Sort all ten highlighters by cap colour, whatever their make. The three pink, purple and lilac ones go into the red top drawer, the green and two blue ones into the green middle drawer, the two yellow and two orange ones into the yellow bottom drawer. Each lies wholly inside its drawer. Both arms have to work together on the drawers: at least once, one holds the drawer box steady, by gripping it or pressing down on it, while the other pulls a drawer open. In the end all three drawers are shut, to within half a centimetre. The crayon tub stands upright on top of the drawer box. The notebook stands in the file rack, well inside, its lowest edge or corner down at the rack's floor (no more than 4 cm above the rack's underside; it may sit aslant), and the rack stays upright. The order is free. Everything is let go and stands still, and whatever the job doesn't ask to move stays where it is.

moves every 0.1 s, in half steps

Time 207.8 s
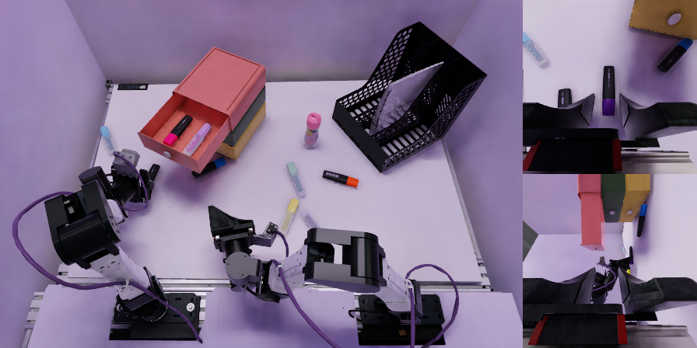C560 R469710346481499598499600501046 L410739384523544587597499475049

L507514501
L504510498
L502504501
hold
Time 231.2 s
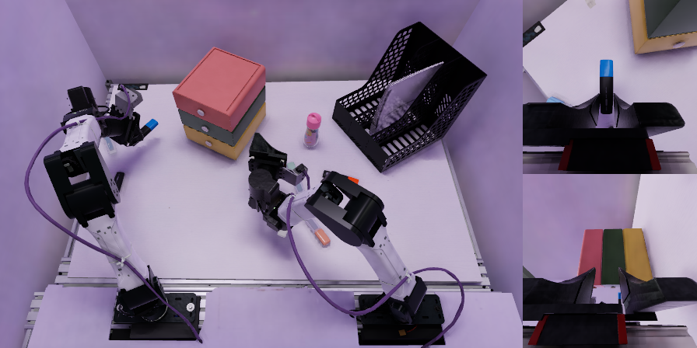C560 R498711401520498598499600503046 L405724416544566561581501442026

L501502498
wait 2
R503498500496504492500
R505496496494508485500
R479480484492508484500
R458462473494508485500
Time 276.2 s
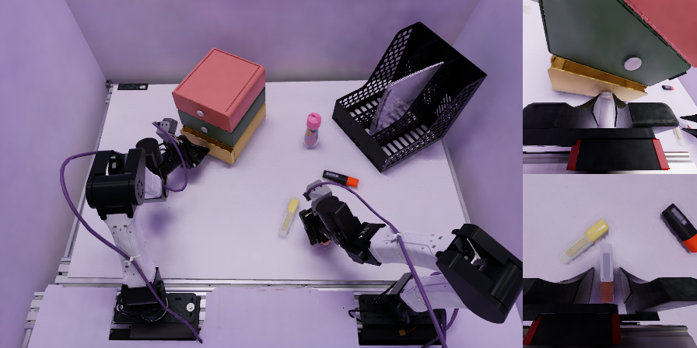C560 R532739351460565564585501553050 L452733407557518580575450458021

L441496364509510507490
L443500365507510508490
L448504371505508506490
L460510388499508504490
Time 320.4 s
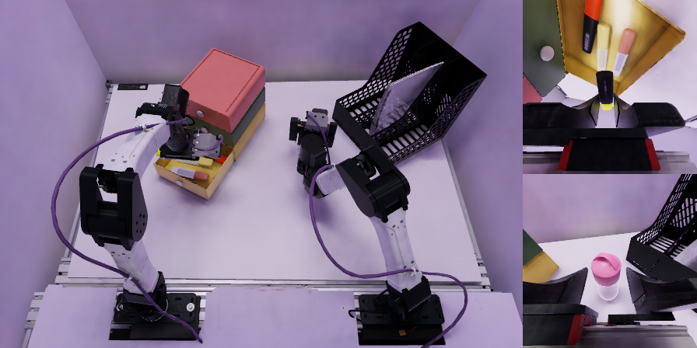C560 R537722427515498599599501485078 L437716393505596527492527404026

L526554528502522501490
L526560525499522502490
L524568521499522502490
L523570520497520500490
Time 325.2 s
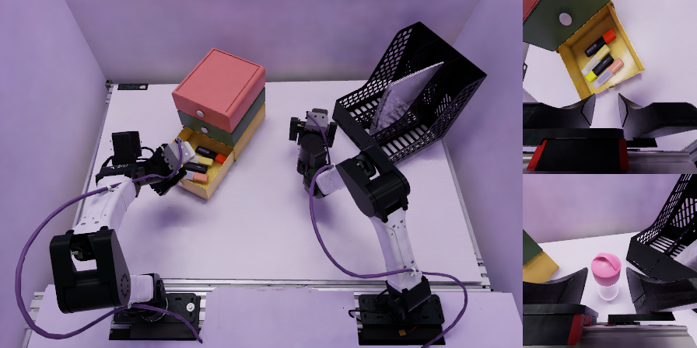C560 R537722427515498599599501485078 L437719376547566558559525424045

L484520488522448429500
L486520502523454437500
L486518515525460448500
L483510535524464466500
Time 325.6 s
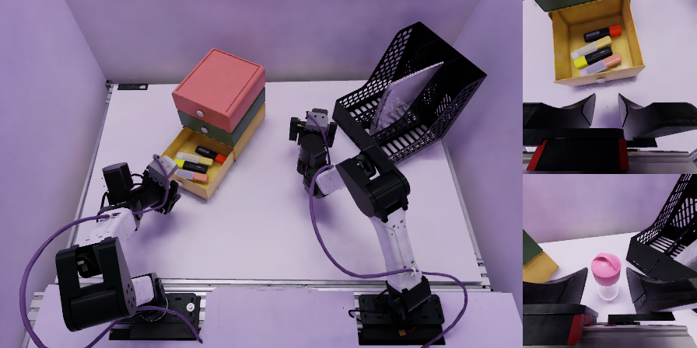C560 R537722427515498599599501485078 L436729370547552571581506442045

L476510544522466479500
L479504550519472485500
L481500551519474489500
L493492558519480492500
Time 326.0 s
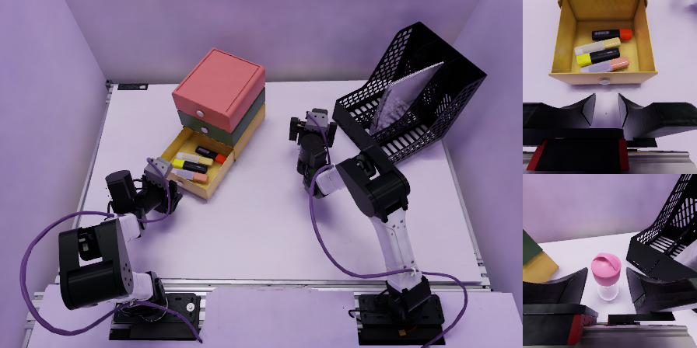C560 R537722427515498599599501485078 L435734374543546578588498452045

L503488565518486496500
L512484573520490497500
L514478579521492499500
L512466590526492500500
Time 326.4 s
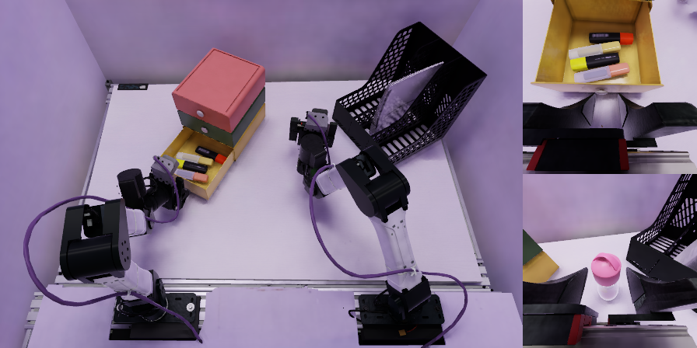C560 R537722427515498599599501485078 L440738378544544578588494454045

L511456600530492500500
L512450603533492500500
L512448603533490500500
L512448603533490500500
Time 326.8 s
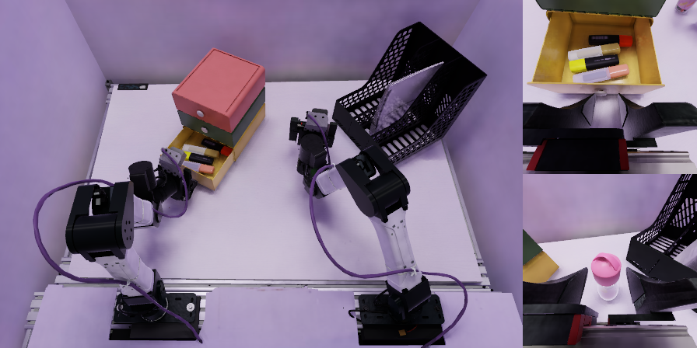C560 R537722427515498599599501485078 L444738387545541580588494453045

L513448601531490499500
L513448604532490497500
L515448605532490497500
L518448610534490496500
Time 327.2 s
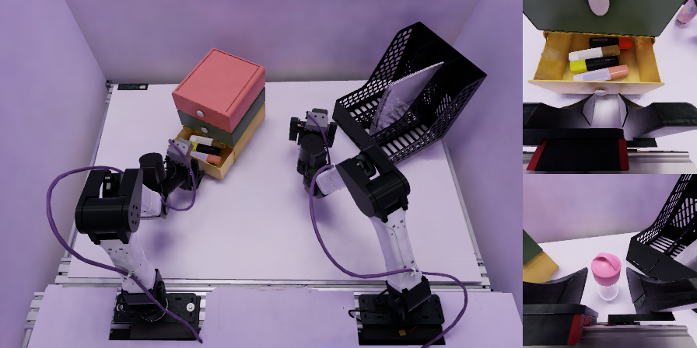C560 R537722427515498599599501485078 L449738396546536581588494453045

L523446614534492496500
L522446608534492496500
L520448602534492496500
L513456578528496499500
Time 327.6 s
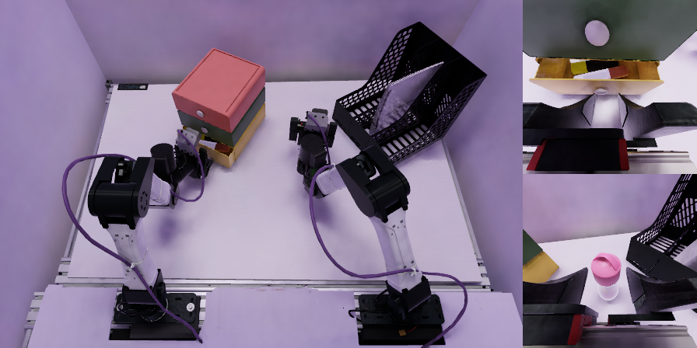C560 R537722427515498599599501485078 L455738406547531583588494452045

L511462561524500501500
L503462545522498504500
L498462539520498503500
L496464535520496503500
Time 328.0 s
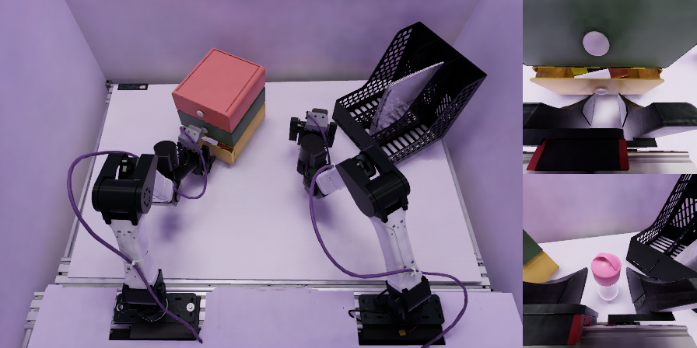C560 R537722427515498599599501485078 L456738408547529583587495452045

L496462535520496503500
L496462535520496503500
L496462535520496503500
L494464534518498503500
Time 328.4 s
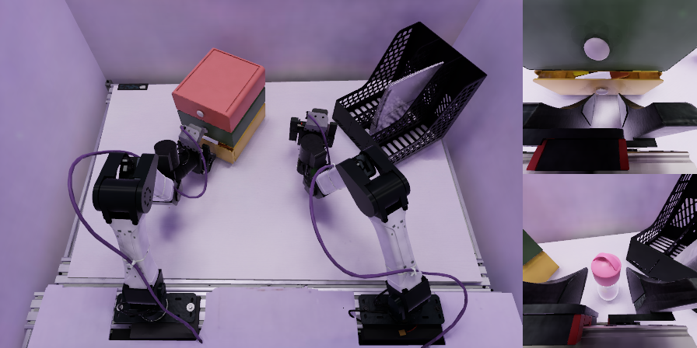C560 R537722427515498599599501485078 L456737410547527584588496452045

L495468526516498502500
L495478516510498503500
L496492505506498502500
hold
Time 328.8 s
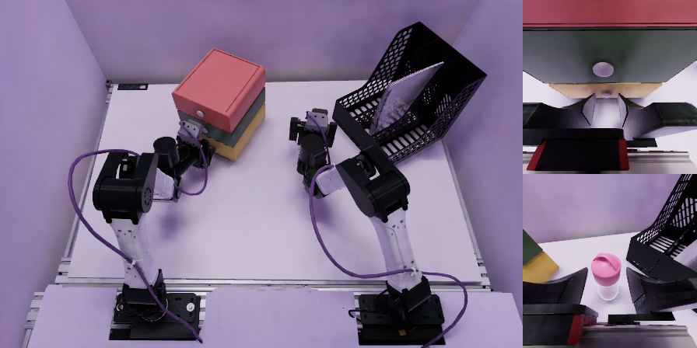C560 R537722427515498599599501485078 L456733413547522586588500452045

L498504499
L497506498
L498506496
L500506497
L500506497
L500506497
L500506497
L500506497
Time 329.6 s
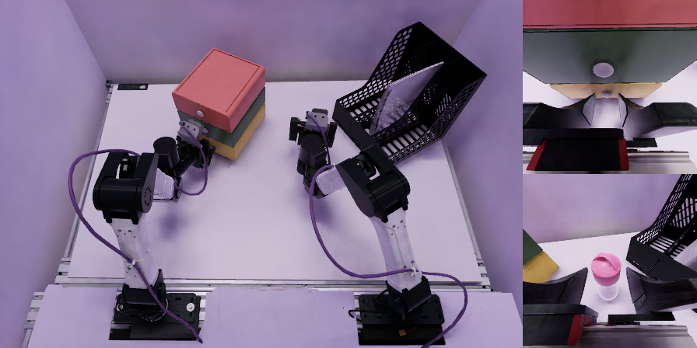C560 R537722427515498599599501485078 L456733413547522586588500452045

L498506496
L498506496
L500506497
L500506497
L500506497
L500504497
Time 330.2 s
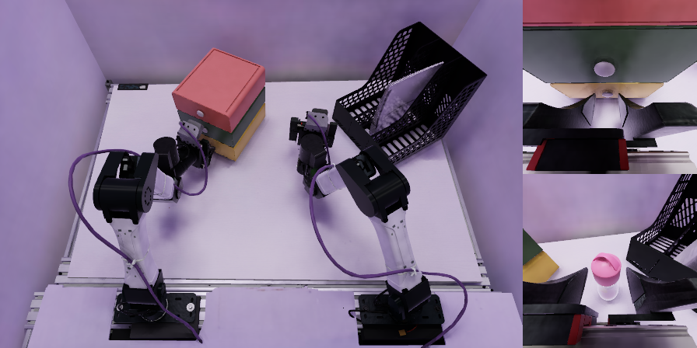C560 R537722427515498599599501485078 L455733413546522586588500453045

L501504496
L501504496
R500500500500500500460 L501494488503506502500
R500500500500500500460 L500484480508510503500
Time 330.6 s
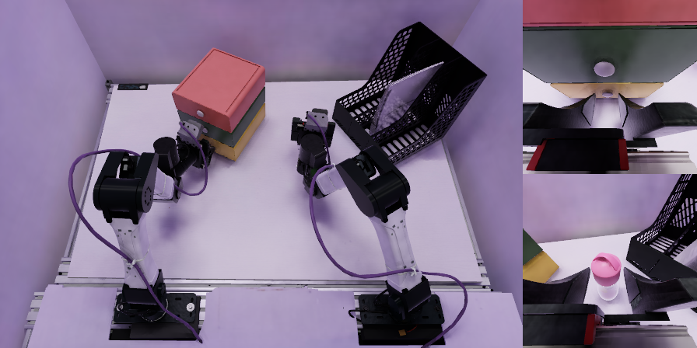C560 R537722427515498599599501485055 L455733413546522586588501453045

R500500500500500500460 L489482459505510504500
R500500500500500500460 L480476441503508502500
R500500500500500500460 L474466439503506500500
R500500500500500500460 L473456446505506496500
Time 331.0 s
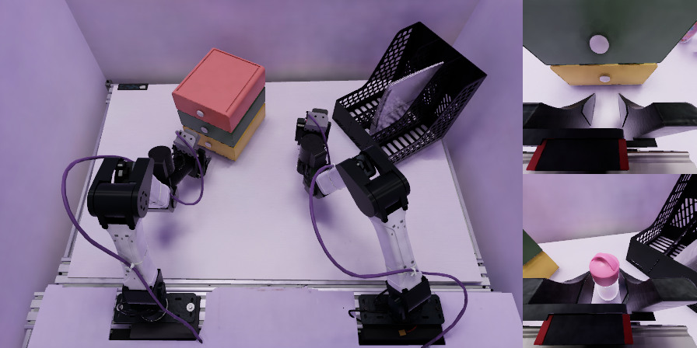C560 R537722427515498599599501485043 L452734405546524586588501453045

L477462464504502495500
L482474474501500496500
R501502498497500498490 L489480484
R502504497494500495490 L496482489
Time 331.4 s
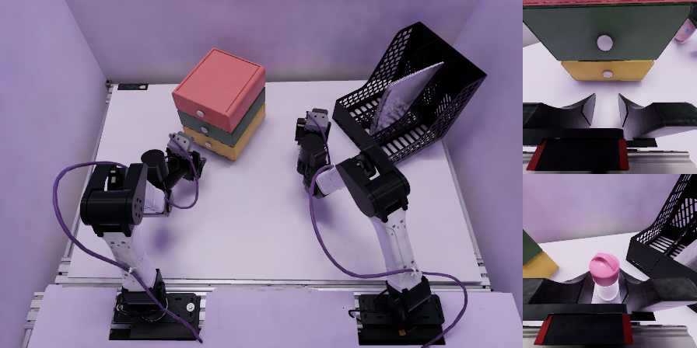C560 R537722427515498599599501485043 L450732402545523586589501454045

R502496497494500495490 L496482492
R504486495492502497490 L496484492
R498474496492500497490 L498486493
R492464497494496495490 L503496492
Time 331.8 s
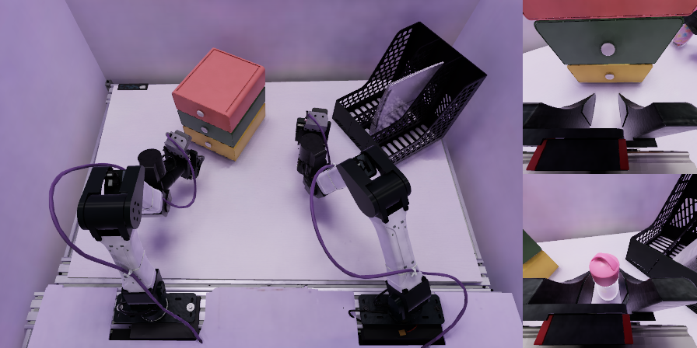C560 R537722427515500599599499485043 L448729402545521587589502454045

R487452497495492496490 L506506492
R483442499498490496490 L505510494
R480428500499488494490 L502506497
R477416500502486494490
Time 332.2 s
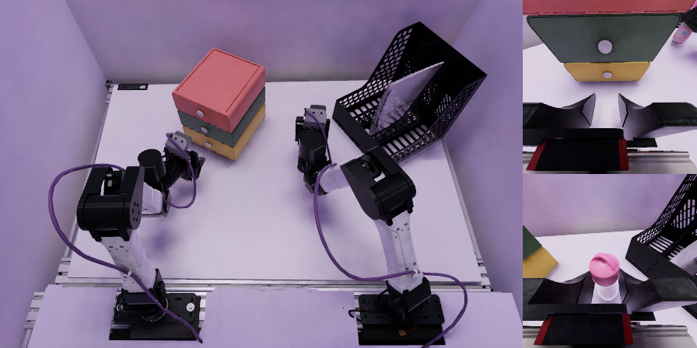C560 R536721427513504599599495487043 L449730401546523586588501453045

R464386500502478491490
R451362498501470488490
R428330495501458483490
R409308490501450476490
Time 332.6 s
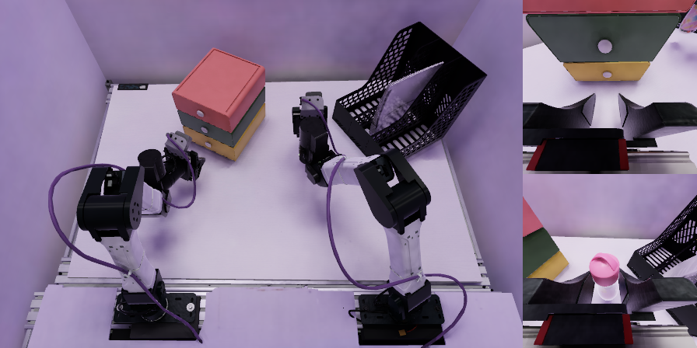C560 R531707427501507600599489499043 L449730401546523586588500453045

R391304484498440473490
R378314474494434472490
R372328467490432490490
R369340460487434507490
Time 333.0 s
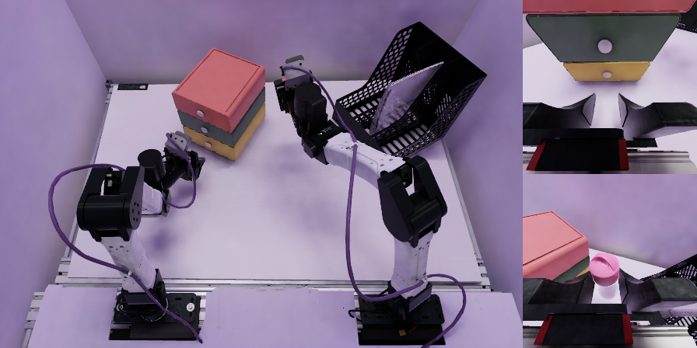C560 R515680428475508596595482526043 L449730401546523586588500453045

R361352458487434523490
R352358459490436533490
R339390469493440535490
R330436485492446529490
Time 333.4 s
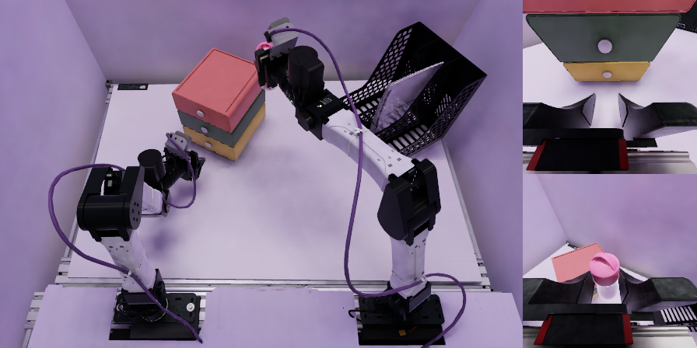C560 R495655426449501586586495551043 L449730401546523586588500453045

R337482495497454520490
R348498501503462515490
R392510500507476511490
R427504499511488509490
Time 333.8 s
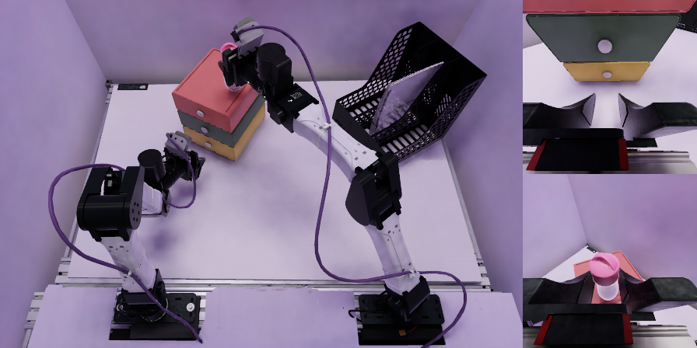C560 R474661428436500577577500564043 L449730401546523586588500453045

R464496495511496509490
R481480495514498511490
R489482494513498510490
R492504491506498505490
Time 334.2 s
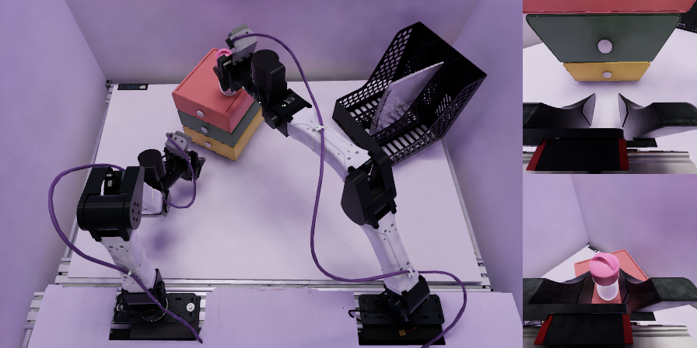C560 R472664429435498576576500565043 L449730401546523586588500453045

R493502489
R494498488
R495498486
R495498486
